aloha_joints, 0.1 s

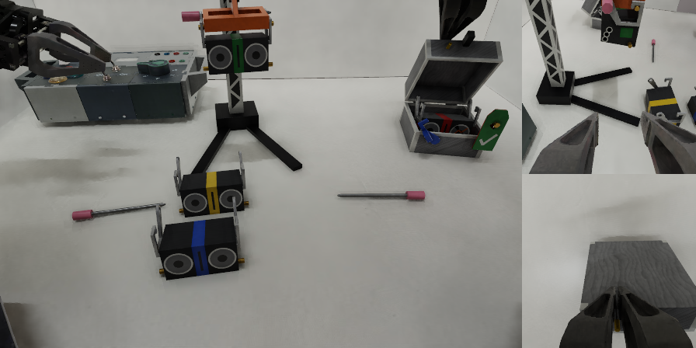R joints -1 13 13 -7 45 15, 460 -307 172, 31 -6 -95, -19 -98 0, 0. L joints 23 17 36 114 -81 -37, 332 232 178, 15 -92 -36, -99 -16 -1, 35. Camera -108 0 315, 79 2 -61, 1 -100 -2
[0.402, 0.292, 0.622, 1.992, -1.418, -0.649, 0.52, -0.016, 0.234, 0.227, -0.121, 0.786, 0.266, 0.00]

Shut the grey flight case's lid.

[0.402, 0.292, 0.622, 1.992, -1.418, -0.649, 0.53, 0.002, 0.155, 0.439, -0.141, 0.675, 0.304, 0.00]
